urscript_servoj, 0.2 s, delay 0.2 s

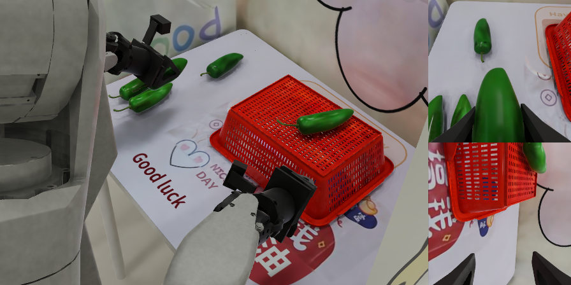R joints 25 -22 19 112 72 -16 20, 433 -145 156, 84 17 -51, 52 0 85, 53. L joints -19 10 5 -104 10 32 2, 500 310 131, 80 0 -60, 1 -100 0, 40. Torso joints -157. Base. Head 0 62. Camera -75 -506 870, 47 54 -70, 76 -66 0
servoj([0.4343, -0.3850, 0.3273, 1.9602, 1.2513, -0.2765, 0.3531]) # right
rq_move(105) # right
servoj([-0.3361, 0.1739, 0.0808, -1.8084, 0.1661, 0.5573, 0.0375]) # left
rq_move(141) # left
set_torso([-0.157])
set_base([0.000, 0.000, 0.0000])
set_head([0.0000, 1.0735])

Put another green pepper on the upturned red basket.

rq_move(102) # right
servoj([-0.3478, 0.1573, 0.1122, -1.8671, 0.1407, 0.5724, 0.0632]) # left
rq_move(156) # left
set_base([0.000, 0.000, -0.0002])
set_head([0.0000, 1.0722])
